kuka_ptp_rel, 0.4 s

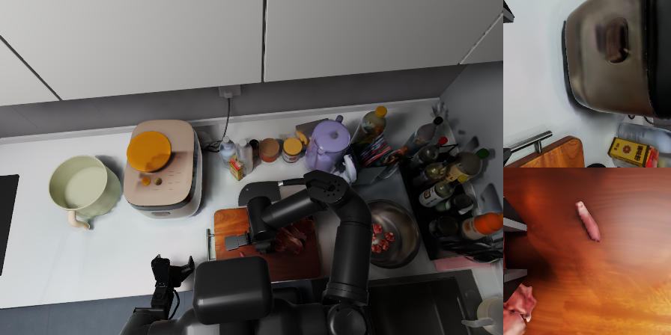R joints 91 -160 -55 -115 -80 59 -9, 271 -83 56, 0 0 -100, 99 11 0, 39. L joints 58 9 3 -142 4 27 -3, 256 229 110, 81 -12 -57, -15 -99 -1, 107. Camera 65 -45 1342, 38 -3 -93, -10 -99 -1

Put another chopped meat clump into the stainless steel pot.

R: PTP_REL {A1 1.80, A2 0.27, A3 -0.59, A4 0.83, A5 1.53, A6 0.49, A7 0.28}
R: GRIP(37.1)
